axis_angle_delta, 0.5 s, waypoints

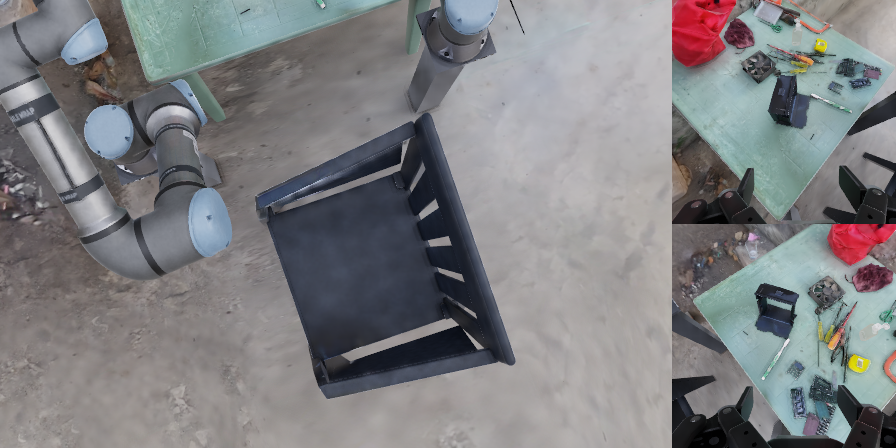R 234 -213 406, 29 33 -90, 76 -65 1, 88. L 242 217 410, 31 -34 -89, -73 -68 1, 87. Camera -410 -5 1597, 3 2 -100, -33 -94 -3

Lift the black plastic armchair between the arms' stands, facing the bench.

right position: -20.9 6.4 -0.1; rotation: -0.02 0.00 1.00 39.3
left position: -21.2 -6.7 -0.2; rotation: 0.02 0.01 -1.00 40.2
